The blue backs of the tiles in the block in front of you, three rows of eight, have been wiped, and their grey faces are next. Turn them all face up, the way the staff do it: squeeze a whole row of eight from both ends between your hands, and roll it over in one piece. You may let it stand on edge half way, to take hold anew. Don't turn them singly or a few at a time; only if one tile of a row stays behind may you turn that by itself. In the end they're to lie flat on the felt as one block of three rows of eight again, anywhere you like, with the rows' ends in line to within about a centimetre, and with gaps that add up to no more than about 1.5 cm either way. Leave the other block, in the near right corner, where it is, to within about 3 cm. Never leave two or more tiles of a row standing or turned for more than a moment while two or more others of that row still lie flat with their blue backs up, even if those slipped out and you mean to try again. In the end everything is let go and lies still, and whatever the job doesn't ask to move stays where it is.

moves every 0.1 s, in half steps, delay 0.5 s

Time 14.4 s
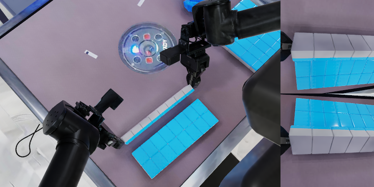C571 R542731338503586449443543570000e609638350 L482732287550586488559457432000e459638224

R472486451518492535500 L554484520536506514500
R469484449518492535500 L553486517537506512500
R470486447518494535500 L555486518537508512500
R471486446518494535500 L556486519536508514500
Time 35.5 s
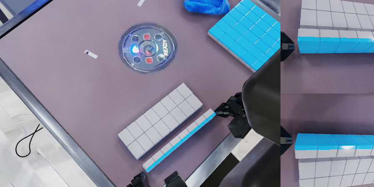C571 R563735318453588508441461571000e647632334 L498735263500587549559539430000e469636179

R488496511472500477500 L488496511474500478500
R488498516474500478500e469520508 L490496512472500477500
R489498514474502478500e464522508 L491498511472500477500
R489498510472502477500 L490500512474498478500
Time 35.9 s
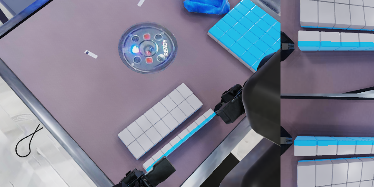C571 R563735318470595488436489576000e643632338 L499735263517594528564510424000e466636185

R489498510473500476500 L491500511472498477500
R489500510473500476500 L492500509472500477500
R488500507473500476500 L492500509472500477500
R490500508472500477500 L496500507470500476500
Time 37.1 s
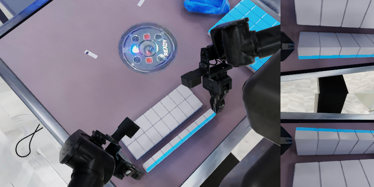C571 R563734318520568430454570555000e617643344 L498734263566568470546431445000e463643214

R489496491499500502500 L511498512
R483496482 L520498520501500498500
R479494477497500505500 L525494521503500495500
R480492480496498507500 L523492517503500495500
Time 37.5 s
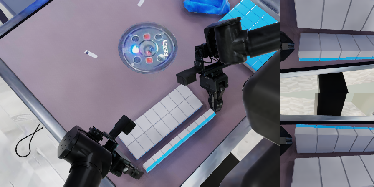C571 R562735319521567429455571554000e613644344 L498734263567567469546430446000e464644218

R474490474493498507500 L528490520504502493500
R470488469492498509500 L534488524505502492500
R469478471495498511500 L533478523509504494500
R469468471497496512500 L531468522510504495500
R470464469504496519500 L531464522521504501500
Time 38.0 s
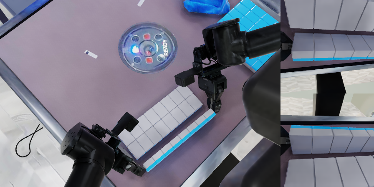C571 R561734317520567429455571554000e613644344 L500734266567567469546429446000e464644219

R469470471513496527500 L533468523528502508500
R472474466516496531500 L538474519533504512500
R474478462518496535500 L539478518536506514500
R474478459518496535500 L542478515536504514500
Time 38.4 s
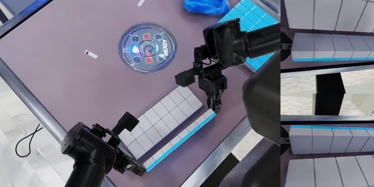C571 R561733317519569430455570556000e615643344 L500733266566568469547430445000e464644217

R475478458519494533500 L544478516537504512500
R473480457519494533500 L546480517537506512500
R474480455518494535500 L547480516536506514500
R475482453518496535500 L549480517536506514500
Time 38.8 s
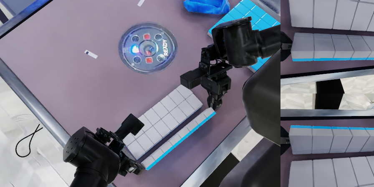C571 R560732318507583445445549567000e623640344 L499732267554583484557451434000e462641208

R472482451518496535500 L550480518537506512500
R470482450518494535500 L551482516537506512500
R471482448517494537500 L552482515536506511500
R473484445515494536500 L555484514536506511500
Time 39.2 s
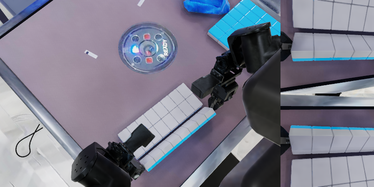C571 R559732319491593465438522575000e633637342 L498732267537593504563478426000e463639197

R474484448516494534500 L556484517537506512500
R472484447516496534500 L556486517536504511500
R472486447516496534500 L556486517536504511500
R472488447516496534500 L556488517536506511500
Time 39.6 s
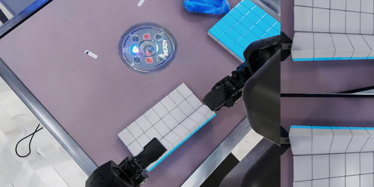C571 R558732320473595486437493577000e641634339 L498732268519595525565507424000e465638189

R473492445516496534500 L556490517536506511500
R470494447516496534500 L550492518536504511500
R469496452516496534500 L549496520536504511500
R469498456516496534500 L546498525535504513500
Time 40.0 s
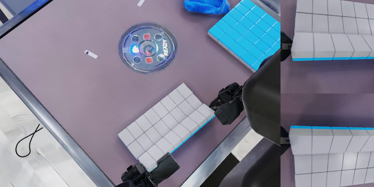C571 R558732321455589507440464572000e646633334 L497732269501589545561535429000e469637183

R466502460515496533500 L545500526533504512500
R464500463503496521500 L543498530521504501500
R464498463494496510500 L539496528510506492500
R460490470491496511500 L535488534509506489500
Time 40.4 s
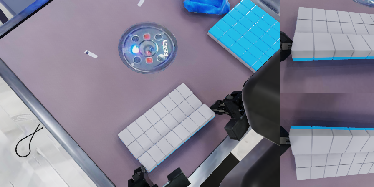C571 R558733321440576525449440561000e648636329 L497734269487576564552560439000e473639179

R465488473494496510500 L531486529508504491500
R471488474494496510500 L530486524507504493500e513508499
R476490475495496508500 L528488520507502493500
R474488474495496508500 L529488521507502493500
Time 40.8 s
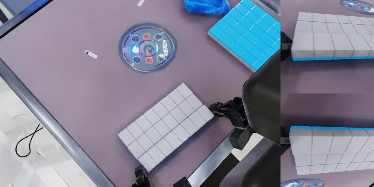C571 R558737321434568532454430554000e647639325 L497737269480568571545570445000e477642179

R474488474493496507500 L529488521507504493500
R474488474493498507500 L529486521507504493500
R474488474493498507500 L530486519506504494500
R474486474495498508500 L530486519506504494500
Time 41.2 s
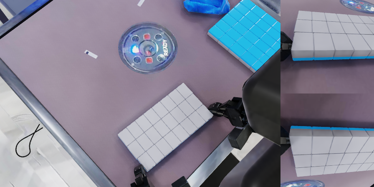C571 R557737321433567532454429554000e647639325 L496737270480568571546570445000e477642179

R474486474495496508500 L530486519507502493500
R474488474493496507500 L530486519507502493500
R474488474493496507500 L530486519506504494500
R485492483497498505500 L516490512505502496500
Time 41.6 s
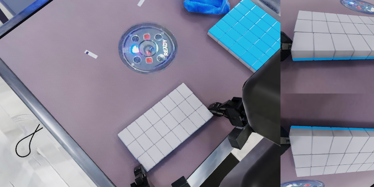C571 R557737321433568532454429554000e647639325 L496738270480568571546570446000e478643179

R494496494498500503500 L504496505503500499500
R506496506499500502500 L492496495
R516496515 L481496485500500500500
R524466522 L474468478
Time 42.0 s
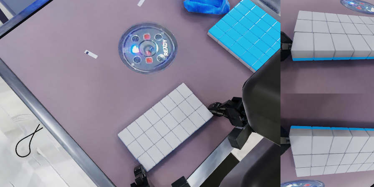C571 R557737321433568532454429554000e647639325 L496738270480568571546570446000e478642179

R529440526 L472438477
R528416523501500498540 L472414477500500500540
R530406524501500498540 L473406476500500500540
R524416518500500500540 L479416482500500500540
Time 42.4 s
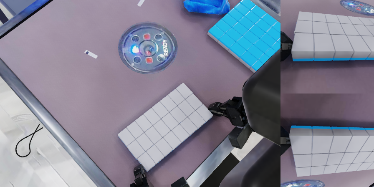C571 R558737322432567531455429555000e648636327 L495737269481567572546571446000e476640177

R521430516502500501540 L484432485500500500540
R512462508500500500540 L491462492500500500540
R505488503501498498540 L496488495499500502540
R503498499501500498540 L499500497499500502538
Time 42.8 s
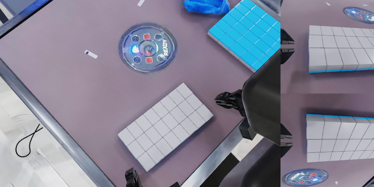C571 R563722327433567531455430555027e653626333 L489722264480567571546571446028e471630172

R501500498500500500527 L501500498500500500525
R499500497500500500514 L501500498500500500513
hold
hold
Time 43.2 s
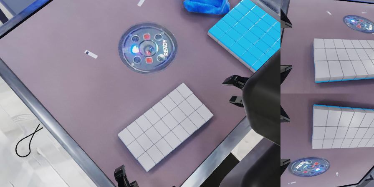C571 R566713329433567532455429554079e655617337 L487713262480567571546571446080e467622170

hold
hold
hold
hold
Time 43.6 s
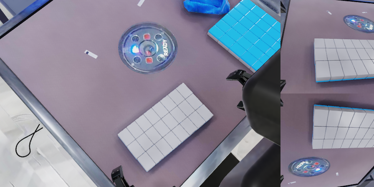C571 R566713329433567532455429554107e655617337 L487713262480567571546571446106e467622170

hold
hold
hold
hold
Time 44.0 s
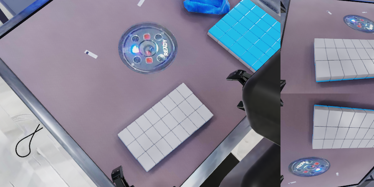C571 R566713329433567532455429554107e655617337 L487713262480567571546571446106e467622169

hold
hold
hold
hold
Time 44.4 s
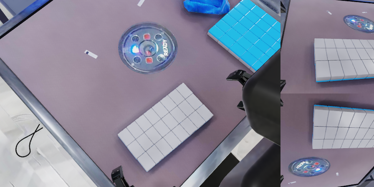C571 R566713329433567532455429554107e655617337 L487713262480567571545571446106e467622169

done
